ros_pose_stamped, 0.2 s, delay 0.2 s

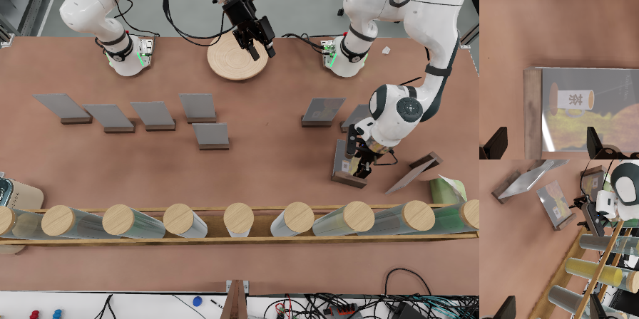R 323 87 437, 49 51 -71, 49 51 71, 74. L 544 465 102, 11 -1 -99, -96 26 -11, 81. Camera 874 19 1046, -35 0 -94, -1 100 0
right_pose: {position: {x: 0.3227, y: 0.0874, z: 0.4373}, orientation: {x: 0.343, y: 0.858, z: 0.355, w: 0.143}}
right_gripper: {position: 0.0744}
left_pose: {position: {x: 0.5443, y: 0.4650, z: 0.1020}, orientation: {x: -0.609, y: 0.791, z: -0.036, w: 0.041}}
left_gripper: {position: 0.0806}

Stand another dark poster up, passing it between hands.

right_pose: {position: {x: 0.3230, y: 0.0880, z: 0.4378}, orientation: {x: 0.343, y: 0.858, z: 0.355, w: 0.143}}
right_gripper: {position: 0.0750}
left_pose: {position: {x: 0.5604, y: 0.4686, z: 0.1001}, orientation: {x: -0.605, y: 0.794, z: -0.050, w: 0.037}}
left_gripper: {position: 0.0802}
